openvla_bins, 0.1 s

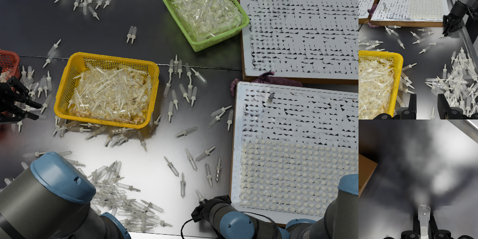R 81 271 1263, -21 3 98, -88 42 -20, 12. L -391 -23 1066, 72 35 60, -8 90 -43, 29. Camera 1273, 0 -43 -90

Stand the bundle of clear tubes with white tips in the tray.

128 125 122 127 129 126 0 128 128 128 128 128 128 87
